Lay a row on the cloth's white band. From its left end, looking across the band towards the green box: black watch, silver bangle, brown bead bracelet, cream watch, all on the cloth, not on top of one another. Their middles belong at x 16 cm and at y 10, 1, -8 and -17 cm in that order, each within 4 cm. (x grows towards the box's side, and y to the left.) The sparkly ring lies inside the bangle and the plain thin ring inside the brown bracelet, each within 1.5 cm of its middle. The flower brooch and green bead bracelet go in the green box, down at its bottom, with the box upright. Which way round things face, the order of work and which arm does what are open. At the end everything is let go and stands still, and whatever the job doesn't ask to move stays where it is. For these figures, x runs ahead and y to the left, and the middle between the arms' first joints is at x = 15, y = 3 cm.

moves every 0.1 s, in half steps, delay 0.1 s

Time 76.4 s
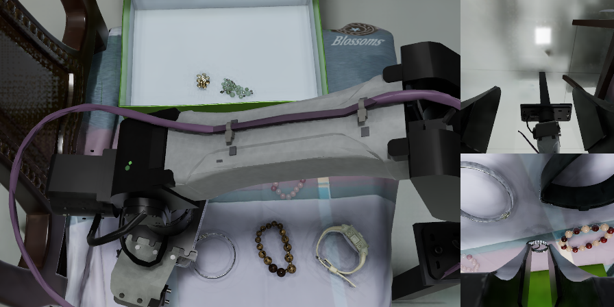C569 R486669297499600501404499527019 L375603342499589545600498505087

R500490500
hold
hold
hold
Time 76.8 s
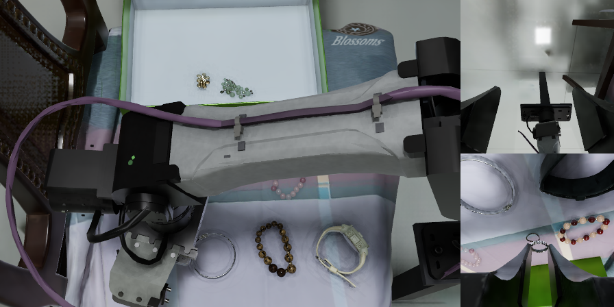C569 R486668297499600501404499527019 L375603342499589545600498505087

hold
hold
R498504500
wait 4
R515502469500506500500
R531500435500512500500
R548500408500516500500
R553496391500518500500
R540512417498518502500
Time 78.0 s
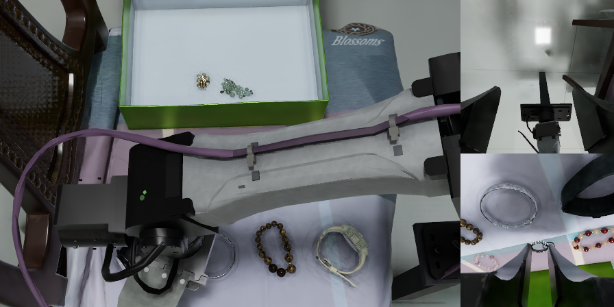C569 R491668287500600501405500530019 L375603342499589545600498505087

R525530449498518502500
R514542479500514502500
R507544495500510502500
R502538498500506502500
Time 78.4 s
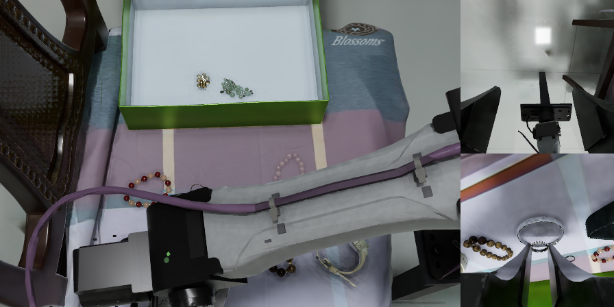C569 R495670278500600501407499536019 L375603342499589545600498505087

R502536498
R502530498
R504526499
R508526499499500496514
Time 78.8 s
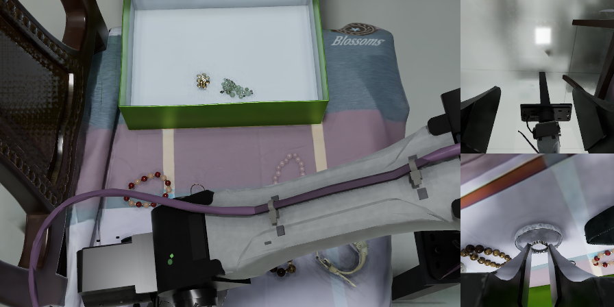C569 R494671278497600501407497538019 L375603342499589545600498505087

R510526498499500496507
R510526500
R510524500
R508520501
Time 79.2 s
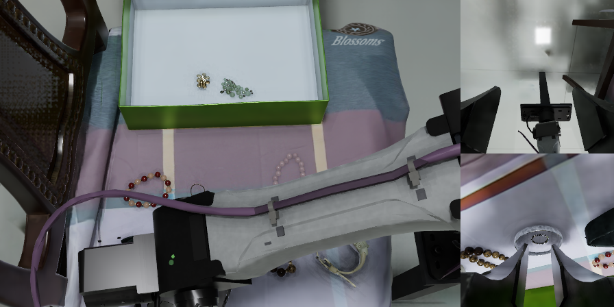C569 R495673278498600501407497538026 L375603342499589545600498505087

R504514499
R504512499
R502510500
R504510499
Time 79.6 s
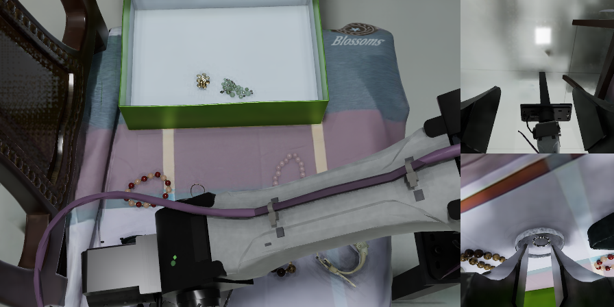C569 R495673278497600501407497538026 L375603342499589545600498505087

R504510501
R504506501
hold
hold
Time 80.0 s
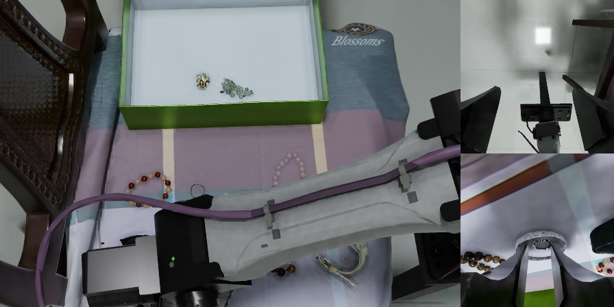C569 R495674278498600501407498538026 L375603342499589545600498505087

hold
R502474500
R500446500
R500440500
R498436498
R491448530500500502506
R486458559500500502506
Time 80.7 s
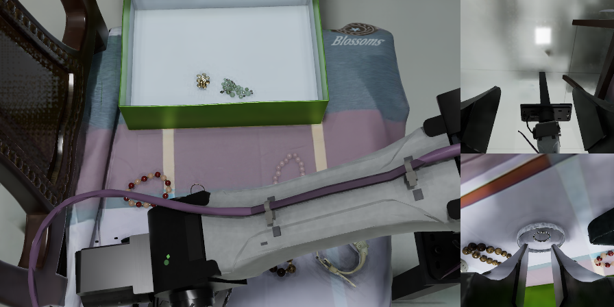C569 R495671278500600501407500538027 L375603342499589545600498505087

R474464590
R466470614
R468480605501494504500
R473494586500492500500
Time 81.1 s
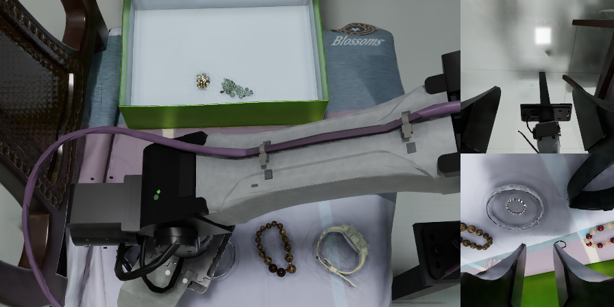C569 R492668292498600501409498542032 L375603342499589545600498505087

R485508552500488498500
R487514529500488500500
R490504510500490502500
R487498506501492504500
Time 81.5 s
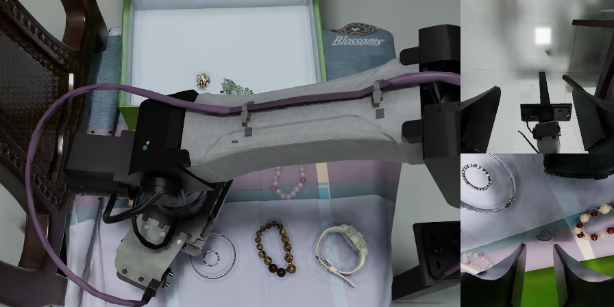C569 R491671300500600501408500540032 L375603342499589545600498505087

R491496506500494502500
R493496505
R493496505
R493494505
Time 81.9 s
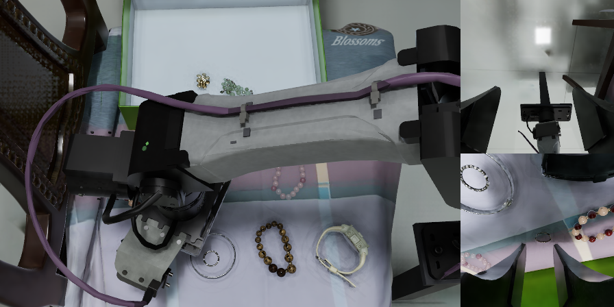C569 R490672301500600501408500539032 L375603342499589545600498505087

R493494505
R493494505
R493494505
R495494505
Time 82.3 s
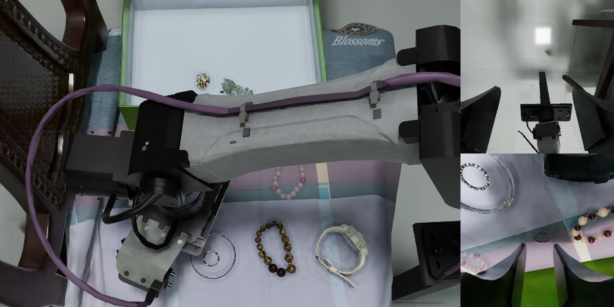C569 R490672301500600501407499537032 L375603342499589545600498505087

R496494503
R498496500
hold
hold
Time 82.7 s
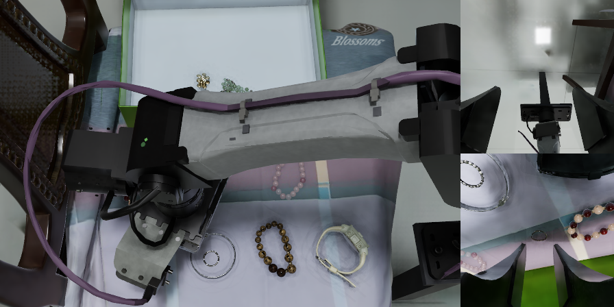C569 R489671301499600501407499537032 L375603342499589545600498505087

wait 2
R502504500
R502506498
R502516498
R502526498
R502530498
R504532497
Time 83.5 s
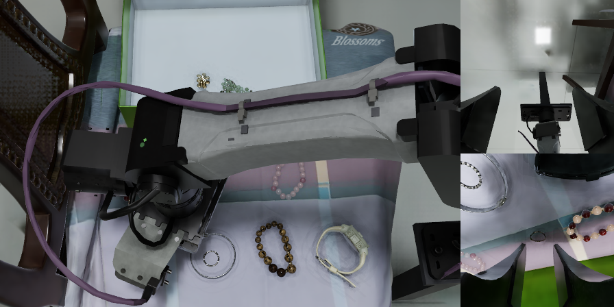C569 R489672301499600501407498537032 L375603342499589545600498505087

R506528499
R508524499
R508520499
R510518498
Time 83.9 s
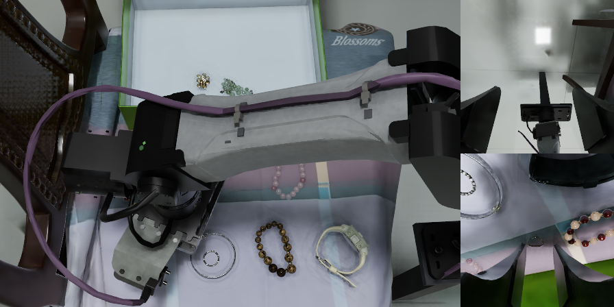C569 R488673301498600501407498537032 L375603342499589545600498505087

R510518498500500498494
R508514499500500498494
R504508497500502500488
R500504498500500500488
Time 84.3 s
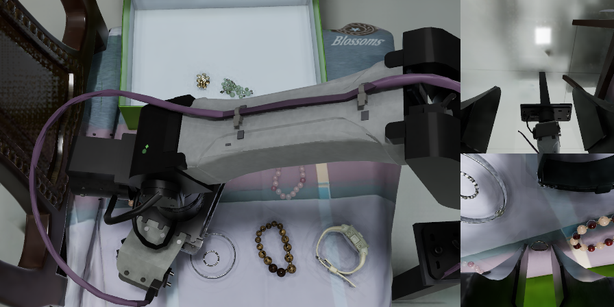C569 R489675301499600501407499537025 L375603342499589545600498505087

R500504498500500502488
R500504498500500502490
R500504498500500500494
R500504498500500500494
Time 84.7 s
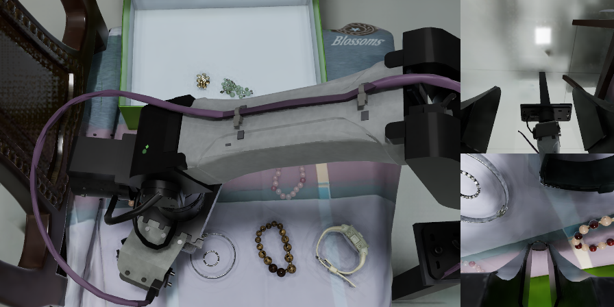C569 R490675301500600501407499538018 L375603342499589545600498505087

R500484498500500500494
R500464498500500500504
R498454498
R498446498
R496448499
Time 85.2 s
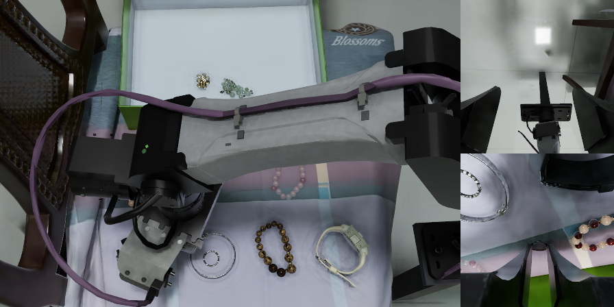C569 R490674301500600501407499538018 L375603342499589545600498505087

R498452498
R500456498
R500458498
R498460498
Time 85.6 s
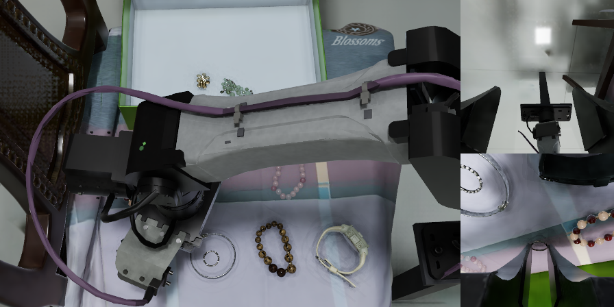C569 R490673301500600501407500538018 L375603342499589545600498505087

R498460498
R498464498
R500470498
R500476500
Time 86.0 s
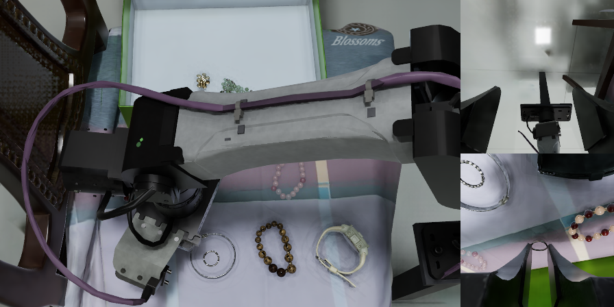C569 R490671301501600501407501538018 L375603342499589545600498505087

R498480500
R496490501
hold
hold
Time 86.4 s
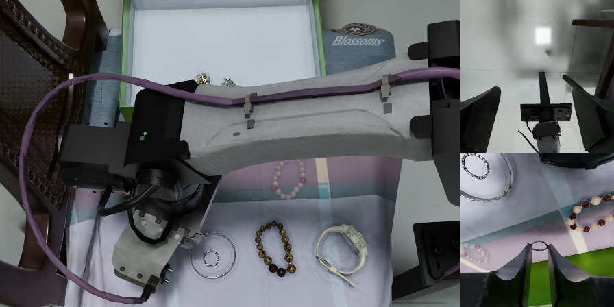C569 R490668301499600501407499538018 L375603342499589545600498505087

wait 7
R512502488500518502500
R528502477500536500500
R548502463498556500500
R564500448498570500500
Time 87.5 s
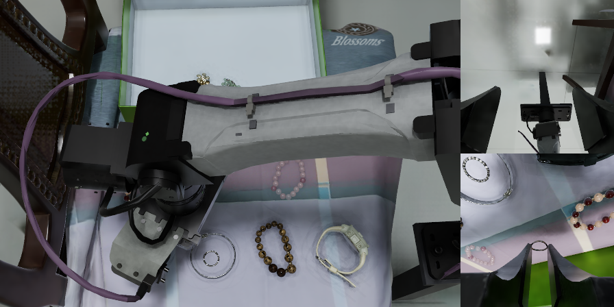C569 R493668300500600501413499549018 L375603342499589545600498505087

R568500439498580500500
R566502439500586502500
R566504439500590502500
R568506441498590500500
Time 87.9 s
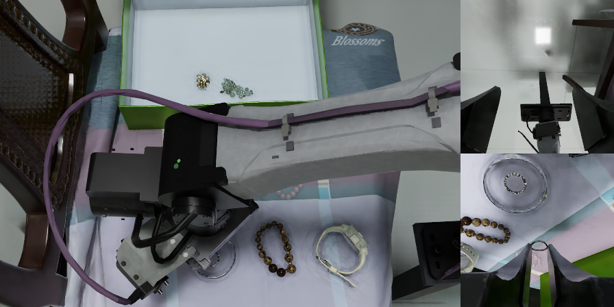C569 R502667292501600501433500574018 L375603342499589545600498505087

R561508446498584500500
R552510452498578500500
R536520463498558500500
R527530469498542500500
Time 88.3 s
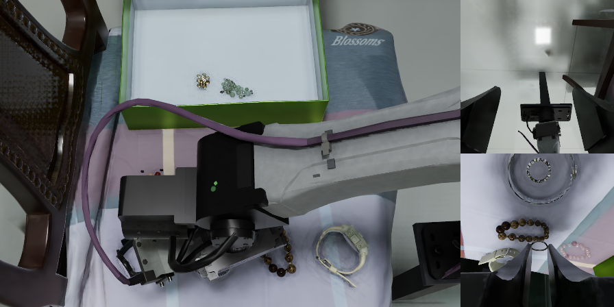C569 R511667285501600501469499595018 L375603342499589545600498505087

R516528479498524500500
R509520484498514502500
R504512487498508502500
R504510489
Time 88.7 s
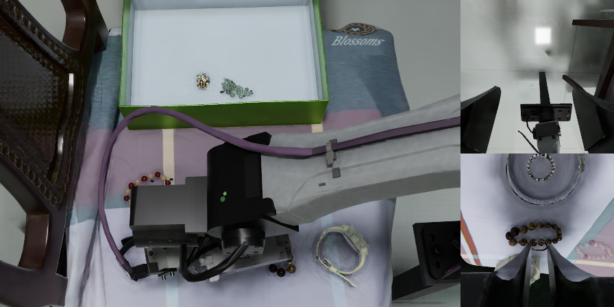C569 R513669283501600501478499598018 L375603342499589545600498505087

R508510490
R509508492
R509506492
R503502495
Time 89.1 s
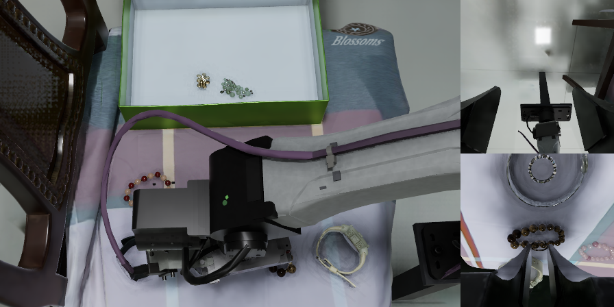C569 R513670283501600501480499598018 L375603342499589545600498505087

R501500496
hold
hold
hold
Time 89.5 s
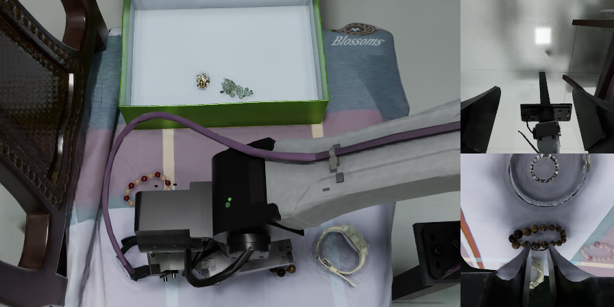C569 R513670282501600501480499598018 L375603342499589545600498505087

hold
R502504502
R503508504
R501512504
R499516504
R499518504
R499522504
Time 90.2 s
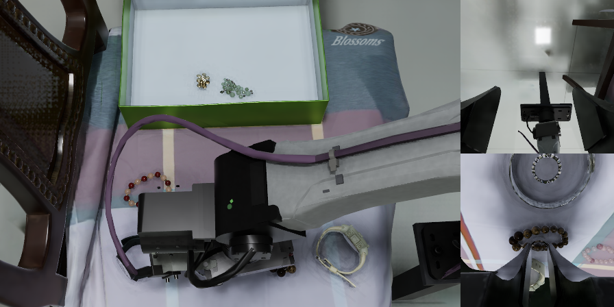C569 R514672282500600501480500598018 L375603342499589545600498505087

R499520504
R497520505
R499518504
R501516504
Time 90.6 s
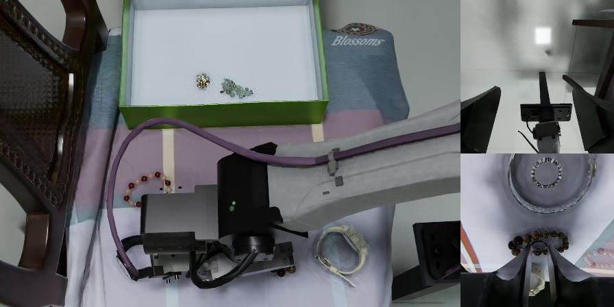C569 R513673282499600501480499598018 L375603342499589545600498505087

R503514504501498496514
R503514504501498496506
R503514504
R503514504
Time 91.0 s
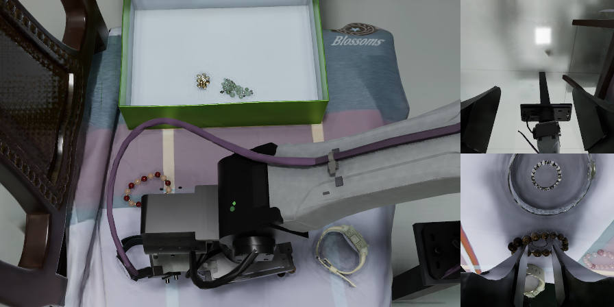C569 R513673282498600500480499598026 L375603342499589545600498505087

R505512503
R505512503
R503508504
R503504504
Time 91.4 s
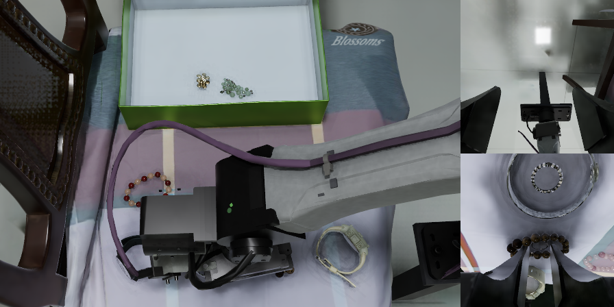C569 R513674282500600501480499598024 L375603342499589545600498505087

R501502504
hold
hold
hold
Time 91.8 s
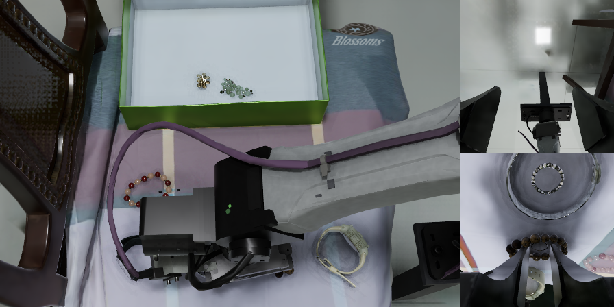C569 R513675282500600501479500598024 L375603342499589545600498505087

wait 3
R500472500
R500444500
R507414507500502502540
R510386512499502504540
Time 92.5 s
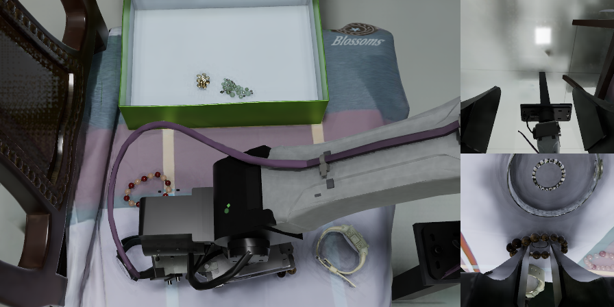C569 R514673282502600501479500598032 L375603342499589545600498505087

R544378539497508515540
R575376568496514525524
R603388587496518531517
R619406586495516527505
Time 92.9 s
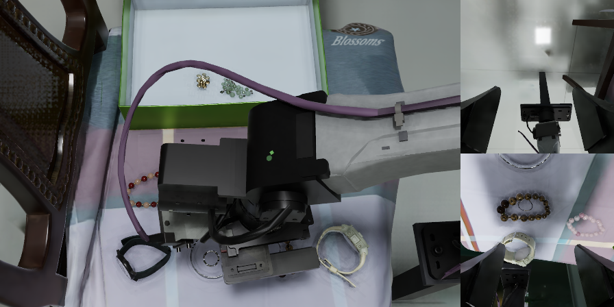C569 R519658290493600501485498599084 L375603342499589545600498505087

R606426570492510524500
R592438558492506522500
R572452538491500518500
R557462522493496516500
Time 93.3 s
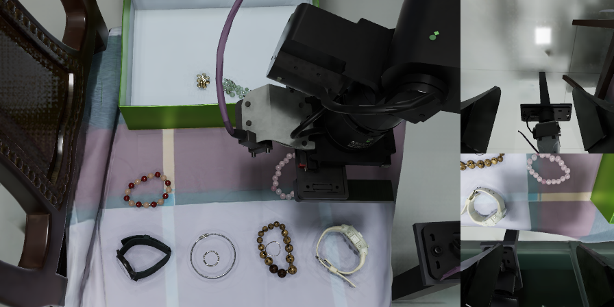C569 R535647305480598502497497600086 L375603342499589545600498505087

R533474502494492511500
R519484490493492507500
R508488486495494507500
R506488487495498507500
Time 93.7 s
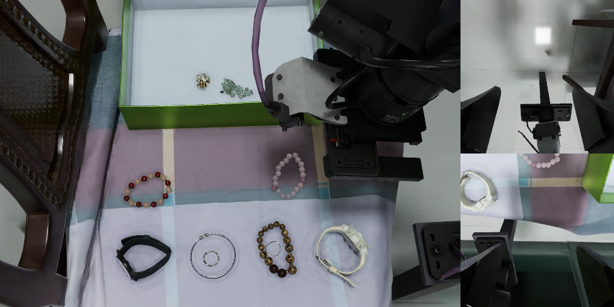C569 R540644308478597501496498600086 L375603342499589545600498505087

R506488489497498507500
R506488489497500507500
R506490491497500507500
R503492493
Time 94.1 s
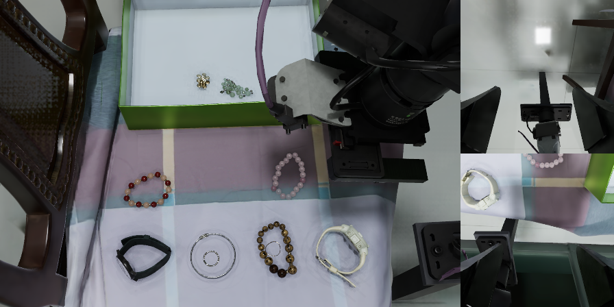C569 R541644307476597499495499600086 L375603342499589545600498505087

R502498498
hold
hold
hold
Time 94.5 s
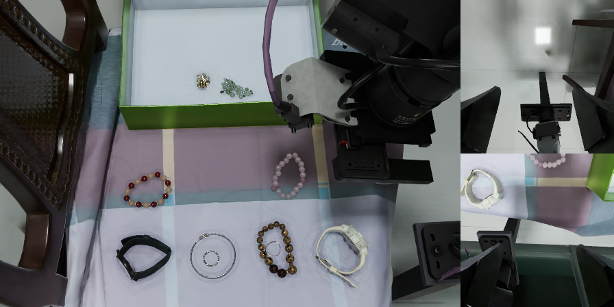C569 R541643306474597498495500600086 L375603342499589545600498505087

hold
hold
hold
hold
